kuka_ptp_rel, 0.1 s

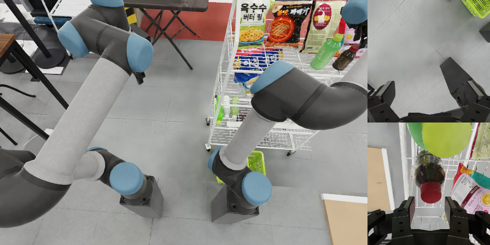R joints -221 -73 61 -97 -106 -138, 555 -643 173, 6 -40 -91, 100 8 3, 39. L joints -205 -115 97 -73 -91 18, 326 244 140, 1 -3 -100, -67 -74 1, 85. Camera -190 17 701, 50 3 -86, 8 -100 0

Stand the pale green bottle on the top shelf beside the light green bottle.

R: PTP_REL {A1 -0.59, A2 -2.09, A3 3.48, A4 -4.40, A5 0.72, A6 -3.21}
L: GRIP(85.0)
